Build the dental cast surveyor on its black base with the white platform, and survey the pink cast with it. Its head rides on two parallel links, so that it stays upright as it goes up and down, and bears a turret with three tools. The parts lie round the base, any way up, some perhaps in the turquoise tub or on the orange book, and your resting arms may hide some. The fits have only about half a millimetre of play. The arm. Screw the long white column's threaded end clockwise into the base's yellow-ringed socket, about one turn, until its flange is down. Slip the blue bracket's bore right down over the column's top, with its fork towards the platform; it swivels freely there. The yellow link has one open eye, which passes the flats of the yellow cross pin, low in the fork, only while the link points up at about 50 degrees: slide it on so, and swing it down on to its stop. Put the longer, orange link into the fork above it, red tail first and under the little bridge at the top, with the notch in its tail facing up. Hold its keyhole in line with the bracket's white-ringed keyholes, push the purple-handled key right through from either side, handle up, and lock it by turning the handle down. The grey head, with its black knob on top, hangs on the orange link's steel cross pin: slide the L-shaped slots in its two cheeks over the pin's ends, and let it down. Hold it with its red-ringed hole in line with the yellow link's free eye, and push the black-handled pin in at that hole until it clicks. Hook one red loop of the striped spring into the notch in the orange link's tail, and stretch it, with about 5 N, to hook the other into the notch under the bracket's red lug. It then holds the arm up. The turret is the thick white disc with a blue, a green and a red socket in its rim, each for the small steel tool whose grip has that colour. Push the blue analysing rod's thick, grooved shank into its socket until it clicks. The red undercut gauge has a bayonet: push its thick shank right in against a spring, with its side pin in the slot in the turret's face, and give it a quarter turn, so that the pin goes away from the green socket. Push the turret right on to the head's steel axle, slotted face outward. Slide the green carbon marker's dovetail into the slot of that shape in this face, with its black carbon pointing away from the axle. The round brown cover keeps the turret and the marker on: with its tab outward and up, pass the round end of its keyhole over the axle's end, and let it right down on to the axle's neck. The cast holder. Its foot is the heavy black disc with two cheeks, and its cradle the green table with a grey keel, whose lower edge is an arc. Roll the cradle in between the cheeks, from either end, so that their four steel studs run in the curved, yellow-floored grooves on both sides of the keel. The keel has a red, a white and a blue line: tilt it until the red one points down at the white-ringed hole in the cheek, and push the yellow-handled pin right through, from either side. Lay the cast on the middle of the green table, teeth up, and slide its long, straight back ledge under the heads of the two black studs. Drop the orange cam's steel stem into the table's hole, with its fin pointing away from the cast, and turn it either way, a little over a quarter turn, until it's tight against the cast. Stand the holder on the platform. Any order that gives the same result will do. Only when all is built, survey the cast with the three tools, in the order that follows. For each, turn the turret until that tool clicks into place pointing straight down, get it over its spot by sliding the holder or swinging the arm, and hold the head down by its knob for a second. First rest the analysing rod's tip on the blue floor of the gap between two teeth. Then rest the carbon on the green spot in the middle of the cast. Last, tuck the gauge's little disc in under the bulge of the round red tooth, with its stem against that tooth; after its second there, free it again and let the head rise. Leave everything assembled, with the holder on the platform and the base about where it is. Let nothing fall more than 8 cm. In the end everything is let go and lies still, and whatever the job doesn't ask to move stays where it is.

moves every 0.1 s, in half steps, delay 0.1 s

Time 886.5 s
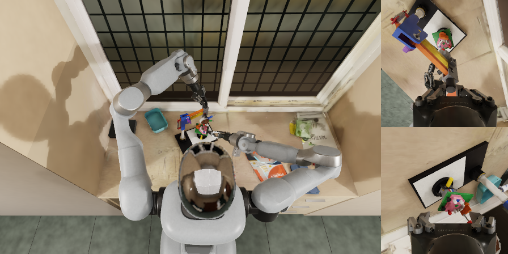C559 R533798413443558558419447474082e641709328 L521742425544588484543495590020e438658366

R508502506477520523500e504518483
R508504506475518522500
R507502507475518522500
R509502509477520523500
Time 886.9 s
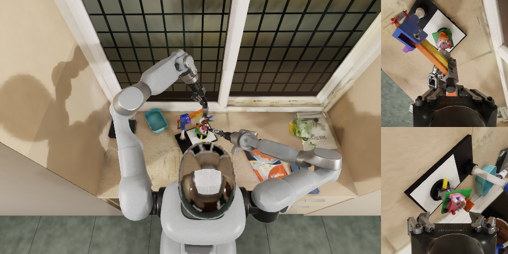C559 R533799413441560554429430499082e641712325 L521742425544588484543495590020e438658366

R508502506477520523500
R508502506475520522500
R508500506475518522500
R508502506476518520500
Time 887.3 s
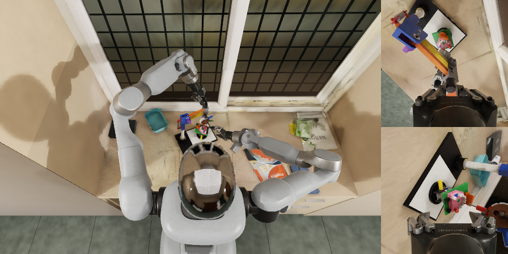C559 R533799413439559552441422520082e641713325 L521742425544588484543495590020e438658366

R510504507476520520500
R508504506475520522500
R508504506475518522500
R508504506476518520500
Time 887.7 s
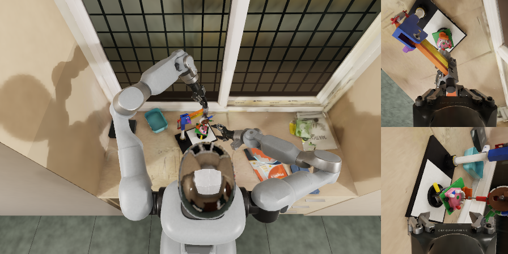C559 R533799414436559549461420545082e641715324 L521742425544588484543495590020e438658366

R507502507475518519500e500518490
R504502505473518521500e497520491
R503500507475518522500
R504504505475516522500
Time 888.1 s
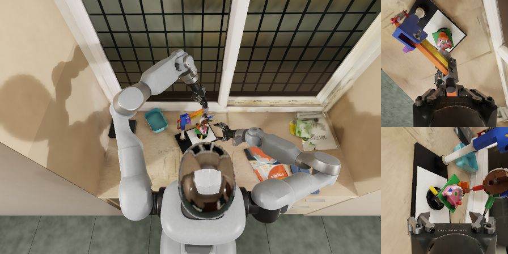C559 R533799414434558547478425562082e641717323 L521742425544588484543495590020e438658366

R504504505475516522500
R505504506473516521500
R504502505472516522500
R504502508472516522500
